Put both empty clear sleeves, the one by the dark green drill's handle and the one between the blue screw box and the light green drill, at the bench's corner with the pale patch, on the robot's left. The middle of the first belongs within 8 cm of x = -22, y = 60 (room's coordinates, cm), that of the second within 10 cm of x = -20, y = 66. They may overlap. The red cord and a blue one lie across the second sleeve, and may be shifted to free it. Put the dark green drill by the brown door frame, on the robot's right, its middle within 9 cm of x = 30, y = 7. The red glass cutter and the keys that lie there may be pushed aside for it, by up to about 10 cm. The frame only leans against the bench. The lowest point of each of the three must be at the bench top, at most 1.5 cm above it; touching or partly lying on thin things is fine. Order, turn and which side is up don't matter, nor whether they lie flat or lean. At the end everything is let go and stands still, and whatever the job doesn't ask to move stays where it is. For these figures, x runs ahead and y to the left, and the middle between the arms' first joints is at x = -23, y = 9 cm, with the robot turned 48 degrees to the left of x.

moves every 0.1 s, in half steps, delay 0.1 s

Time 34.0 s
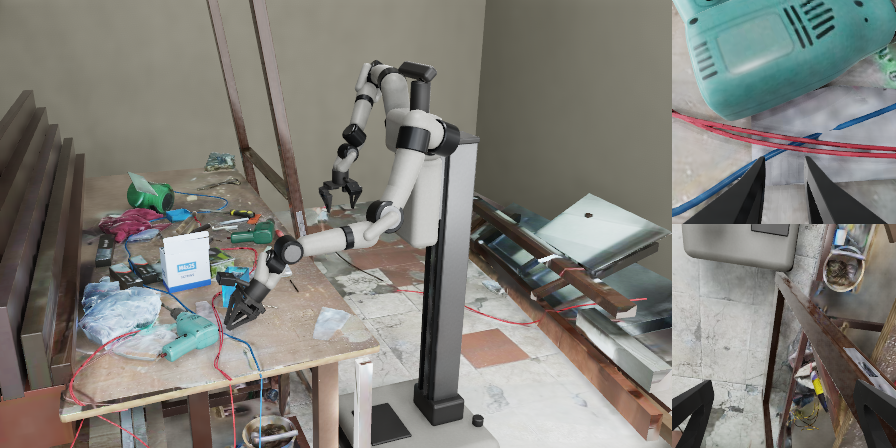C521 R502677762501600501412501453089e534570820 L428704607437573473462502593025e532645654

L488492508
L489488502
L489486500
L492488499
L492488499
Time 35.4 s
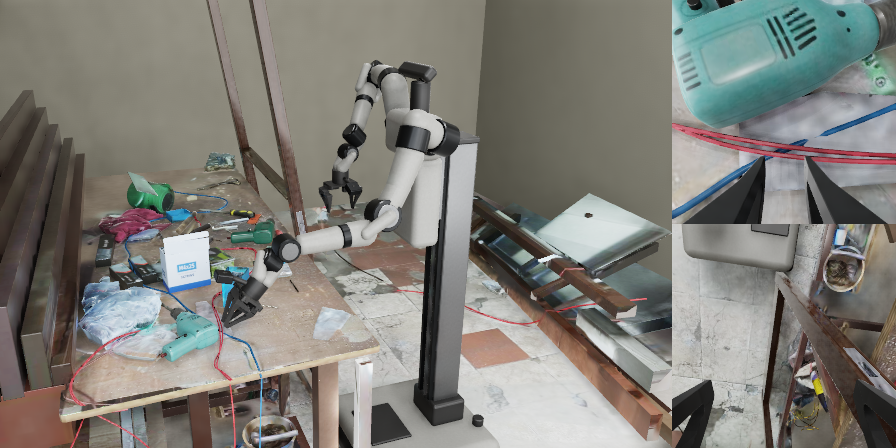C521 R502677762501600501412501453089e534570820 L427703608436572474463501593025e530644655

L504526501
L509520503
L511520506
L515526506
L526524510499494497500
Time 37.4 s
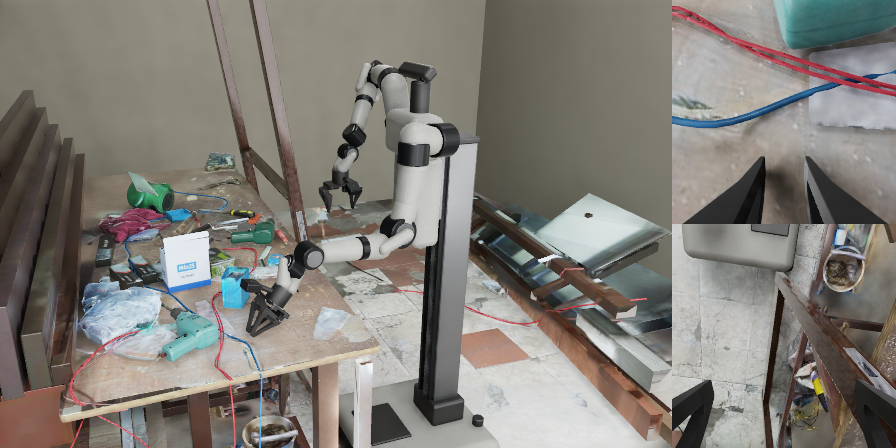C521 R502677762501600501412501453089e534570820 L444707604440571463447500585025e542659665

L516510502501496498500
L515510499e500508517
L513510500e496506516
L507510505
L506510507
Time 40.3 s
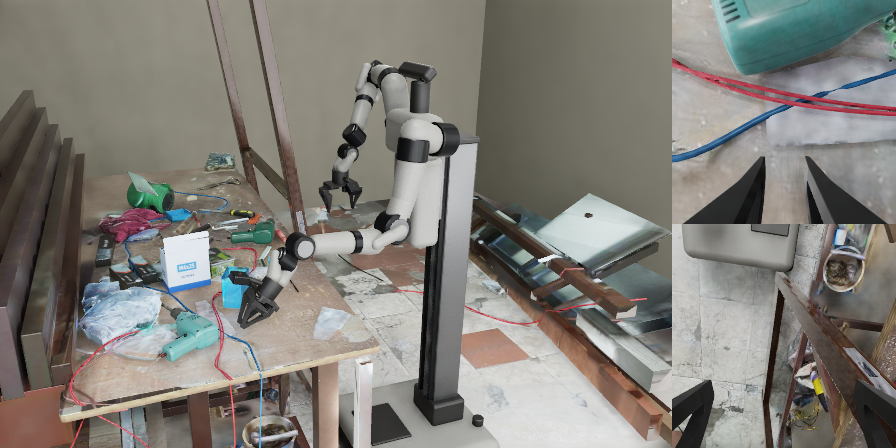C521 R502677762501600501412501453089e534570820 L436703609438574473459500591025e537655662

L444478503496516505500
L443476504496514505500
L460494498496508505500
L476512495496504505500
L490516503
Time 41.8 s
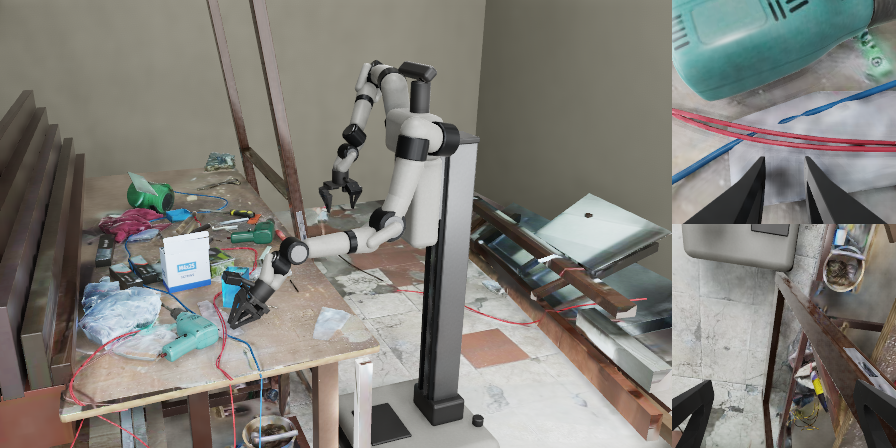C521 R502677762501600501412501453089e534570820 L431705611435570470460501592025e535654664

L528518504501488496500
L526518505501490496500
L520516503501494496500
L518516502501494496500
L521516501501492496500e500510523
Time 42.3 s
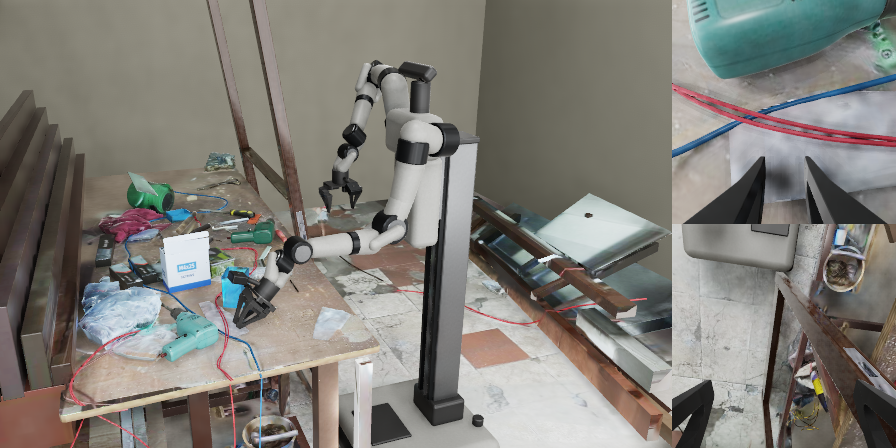C521 R502677762501600501412501453089e534570820 L434706612437569466454501589025e537657667

L522516504503492497500e500512528
L521516506503492497500
L514516509503496497500
L513516505
L511516504
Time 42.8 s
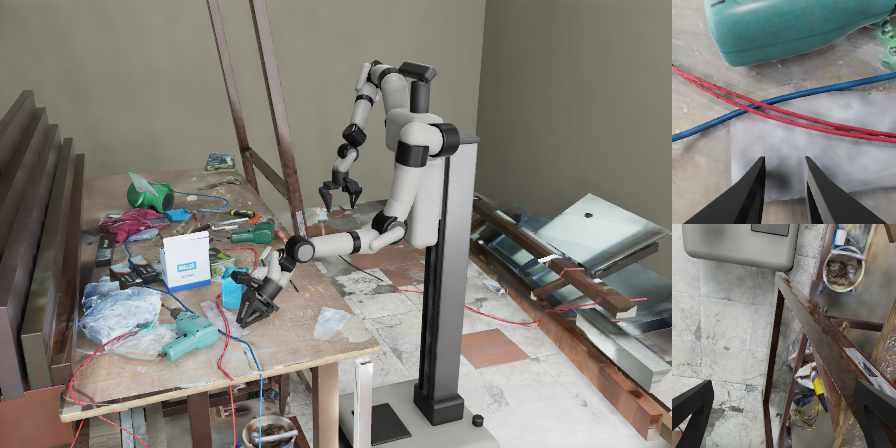C521 R502677762501600501412501453089e534570820 L436706612438569464450500586025e537659671

L510516502
L510516502
L510516502
L510516502
L510516502
L510516502
L517516495
L525516490
L534514483
L540516472
L542516468
L543516471
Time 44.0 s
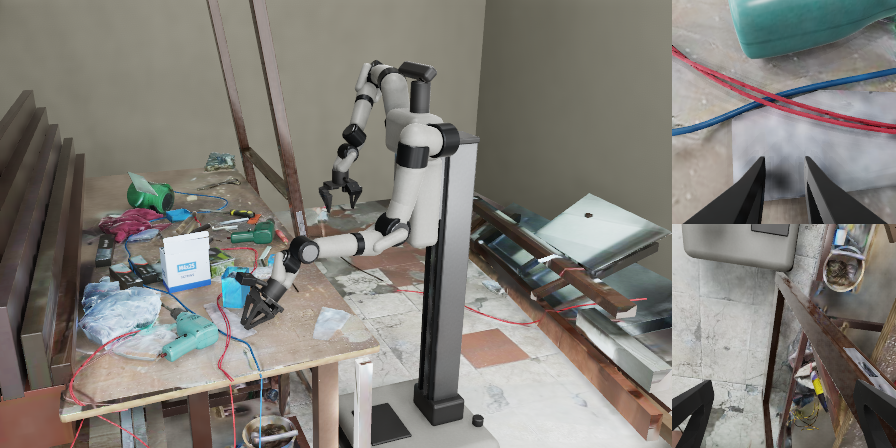C521 R502677762501600501412501453089e534570820 L440706610438570463449500586025e539660670

L542516473
L542516473
L543516475
L544516478501502496500
L546516481501504496500
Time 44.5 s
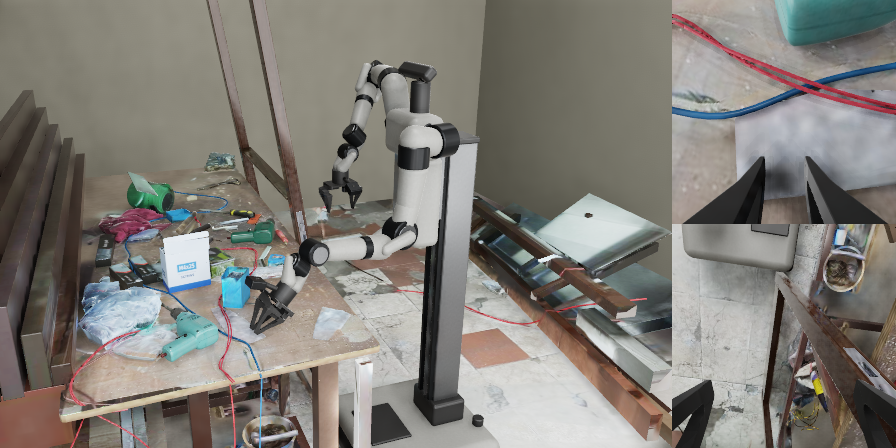C521 R502677762501600501412501453089e534570820 L447706604438570464450500586025e545662668

L547516481500504496500
L545516482500504496500
L544516484502506494500
L543516486502504494500
L539516487501504496500e526508499
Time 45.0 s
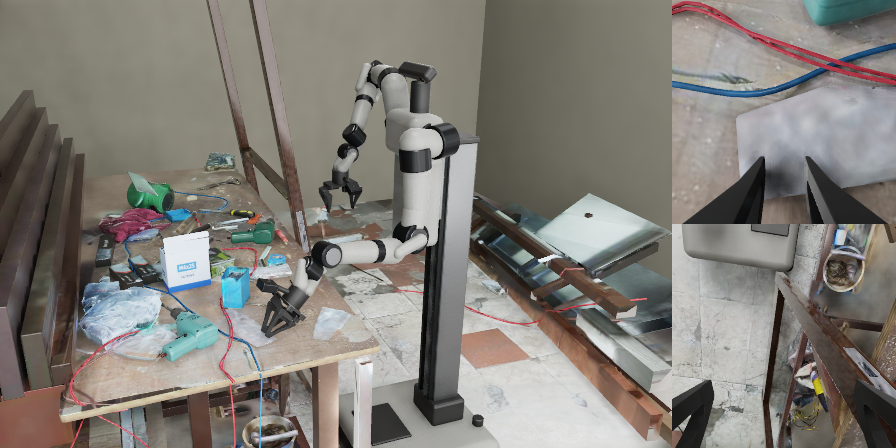C521 R502677762501600501412501453089e534570820 L454706600437570466453501589025e552664665

L533516493
L523516496
L520516497
L523516496500502496500
L525514495
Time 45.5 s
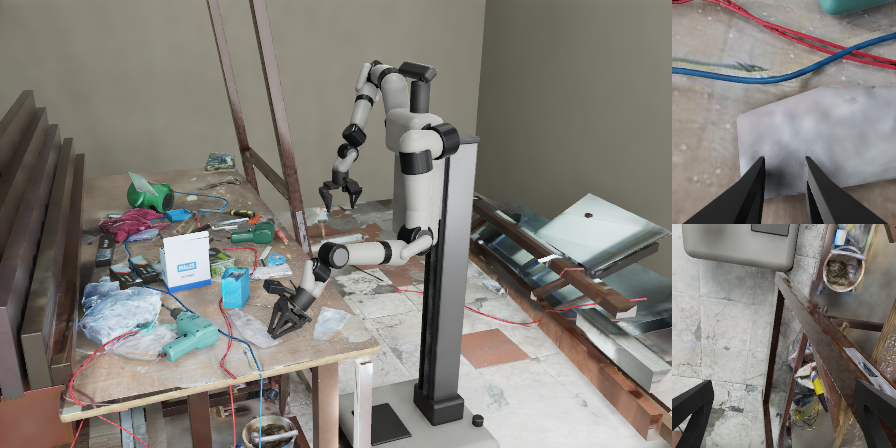C521 R502677762501600501412501453089e534570820 L458706599436569468455500589025e555665665

L524516494
L521516495
L523516496501502496500
L520516497
L516514497
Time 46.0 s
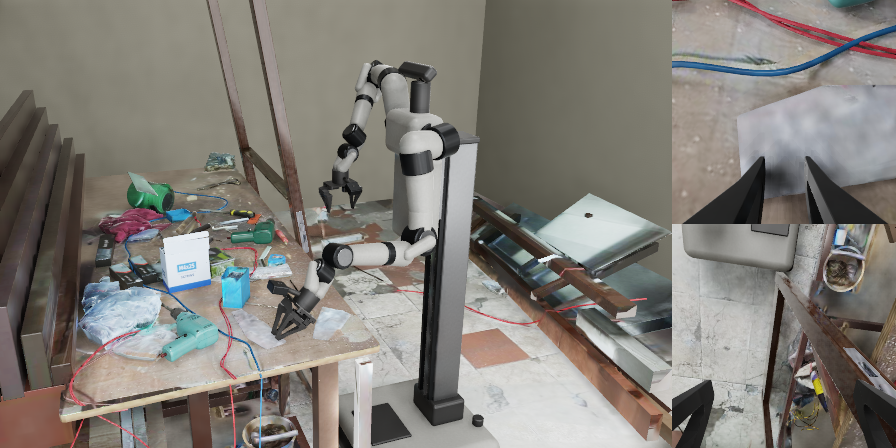C521 R502677762501600501412501453089e534570820 L460706598435569468457501590025e557666664

L513516500
L513514500
L513514500
L513514500
L511514500
L511514500
L511516500
L520516497503502497500
L529514491503504497500
L539516487501504496500
L541516487501506496500
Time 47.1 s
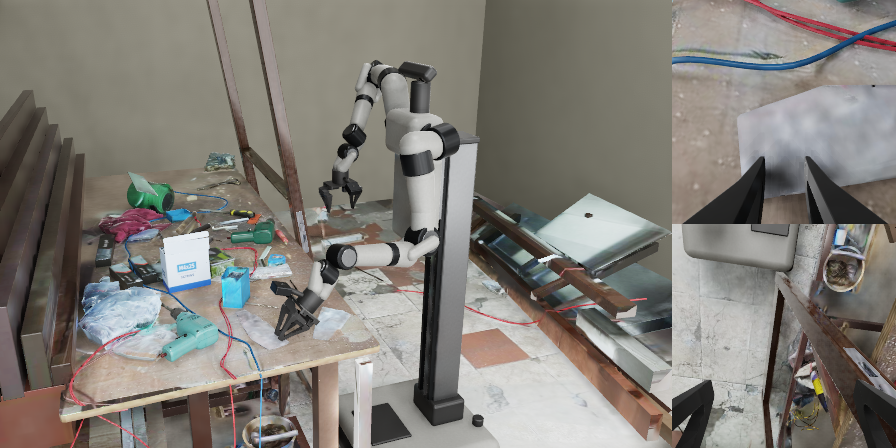C521 R502677762501600501412501453089e534570820 L463706597435569470459500591025e560666663

L543516488501506496500
L545516487500506496500
L543516486500506496500
L543516488501506496500
L543516488501506496500
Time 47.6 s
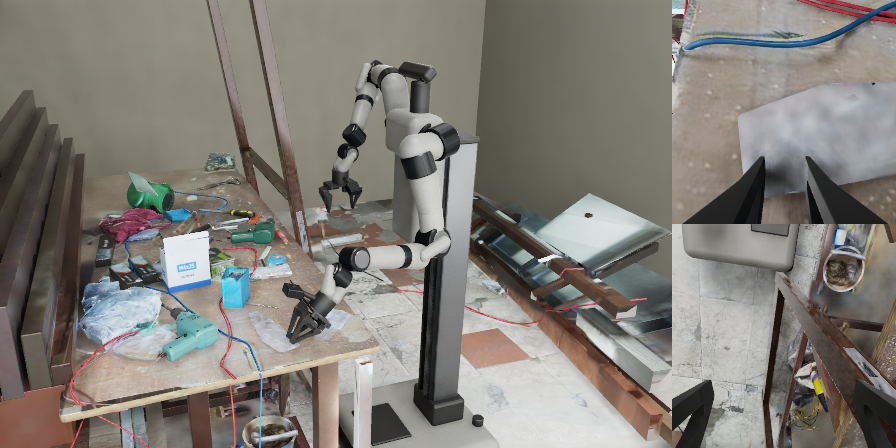C521 R502677762501600501412501453089e534570820 L470706593433569473463501593025e567666661

L541516487501506496500
L541516487502506494500
L543516488502506494500
L542516490501508496500
L542516490501508496500
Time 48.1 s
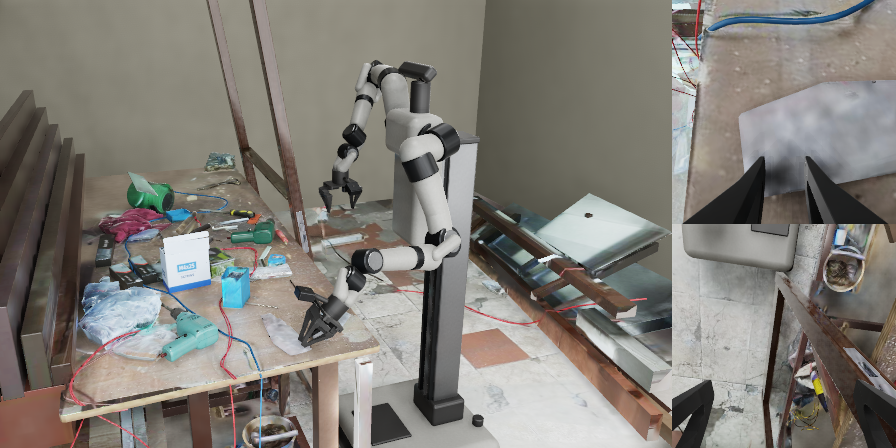C521 R502677762501600501412501453089e534570820 L478706590432570477469501595025e574665658

L540516489501506496500
L540516489501506496500
L534516494
L531516497
L519492501
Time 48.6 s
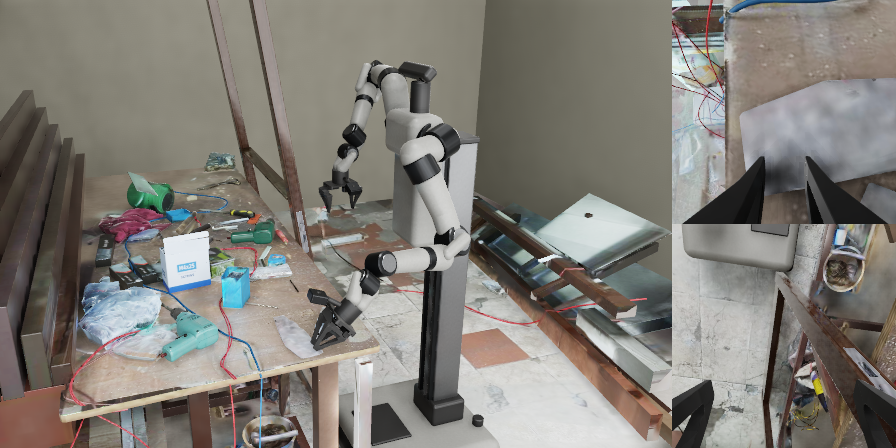C521 R502677762501600501412501453089e534570820 L486706586432570479472501596025e580664656

L511470504
L500428504
L491392501
L482366496496504505500
L481364495495504507500
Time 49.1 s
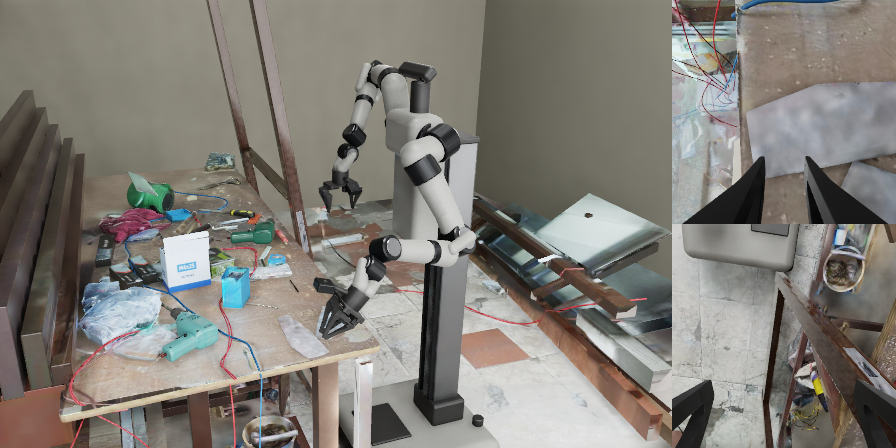C521 R502677762501600501412501453089e534570820 L490695587435574481471499596025e582663655

L482412498496504505500
L483458500496504505500
L488486504
L490490505
L488488504
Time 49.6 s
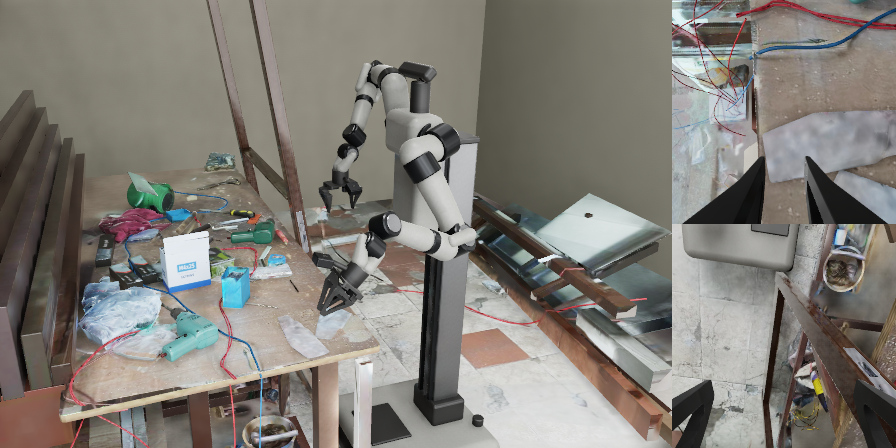C521 R502677762501600501412501453089e534570820 L489682586434572479471501596025e581660650

L488486504
L490490503
L493492502
L496492500
L496494500
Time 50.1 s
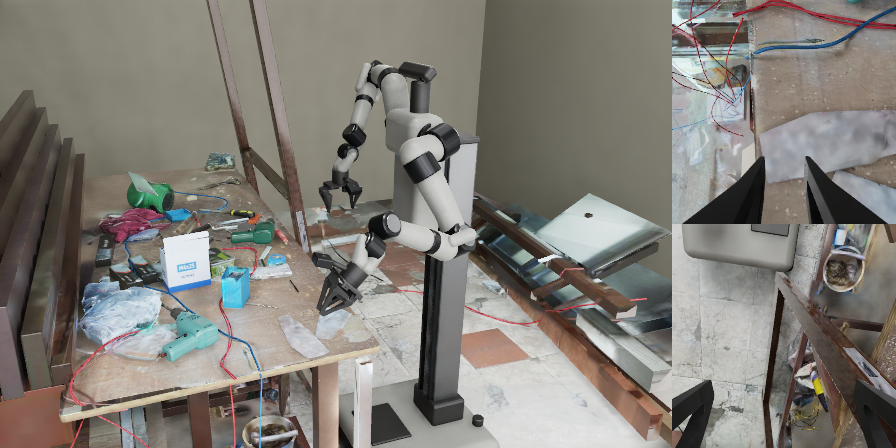C521 R502677762501600501412501453089e534570820 L489682586434572480471500596025e581660650

L498496499
hold
hold
hold
L500478500500500500540
L500460500500500500540
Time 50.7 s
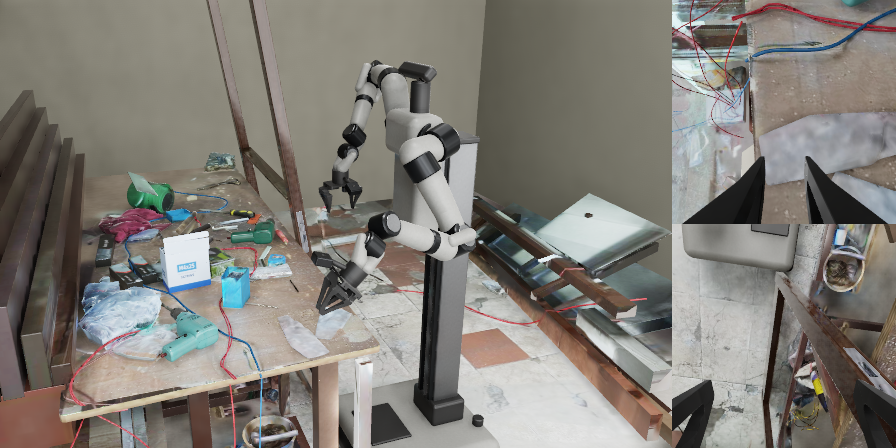C521 R502677762501600501412501453089e534570820 L488681587433572481472500596038e581660650

L499466497498500499540
L501486496498500499533
L504504500501500498521
L504506501501500498509
L504506500
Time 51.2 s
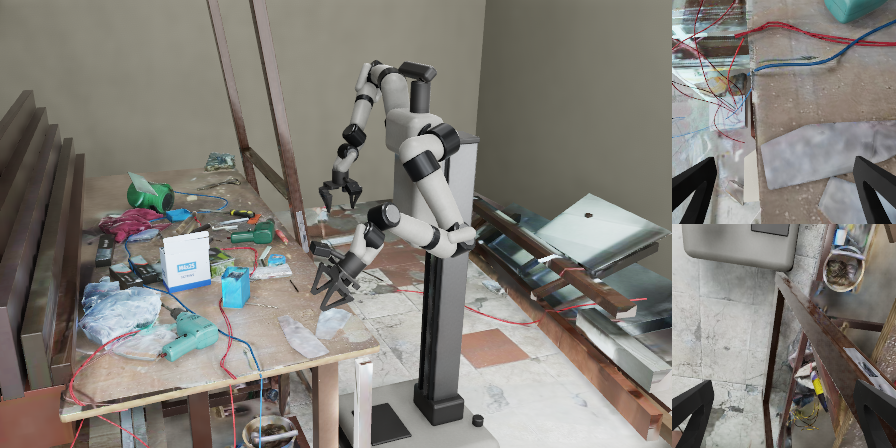C521 R502677762501600501412501453089e534570820 L487675586432571480473501596089e581659648

L504506500
L504506500
L504504500
L503504499
hold
hold
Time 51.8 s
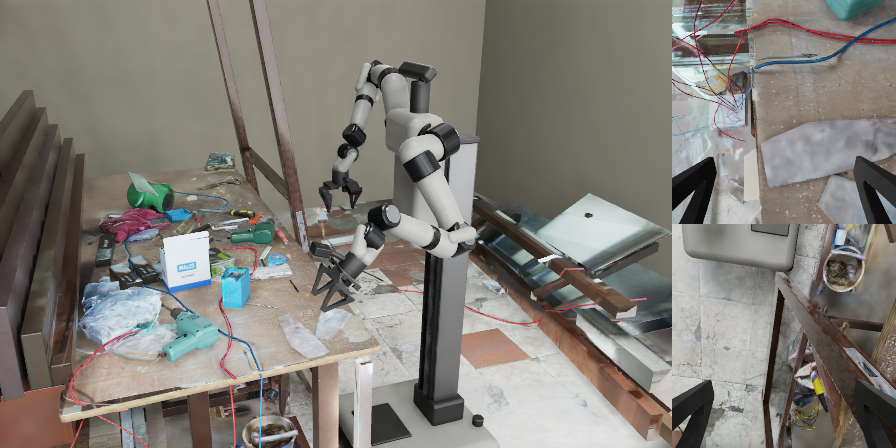C521 R502677762501600501412501453089e534570820 L488676586433571480473501596089e581659648

hold
hold
hold
hold
hold
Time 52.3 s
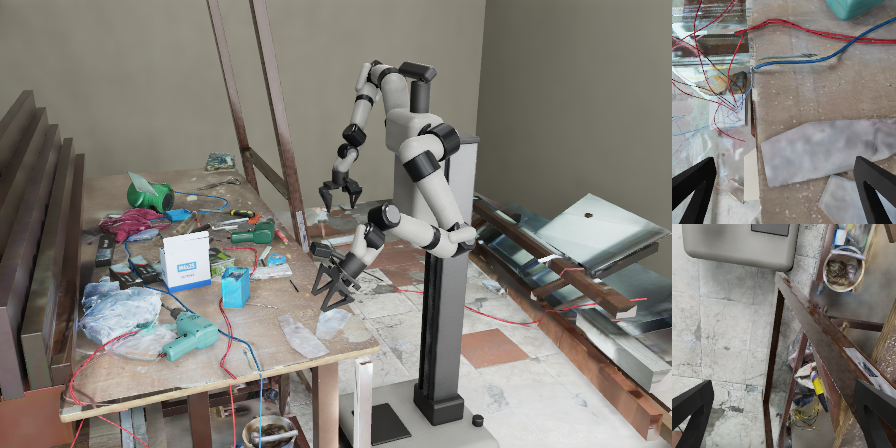C521 R502677762501600501412501453089e534570820 L488676586433571480473501596089e581659648

hold
hold
hold
hold
hold
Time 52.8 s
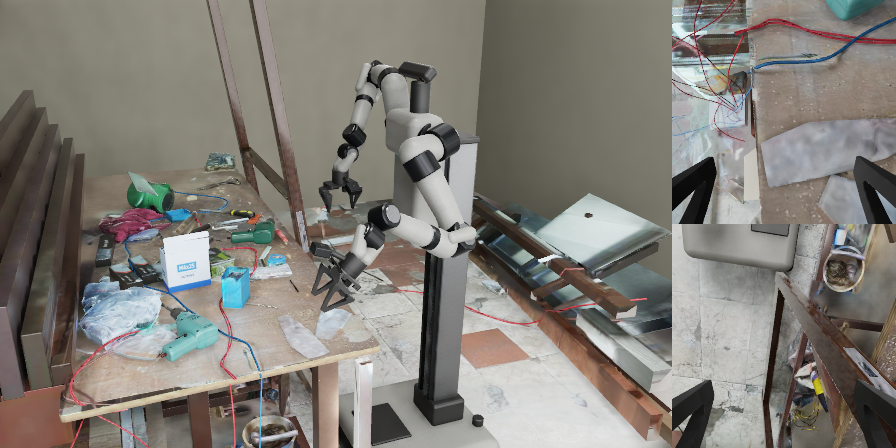C521 R502677762501600501412501453089e534570820 L488676586433571480473501596089e581659648

done
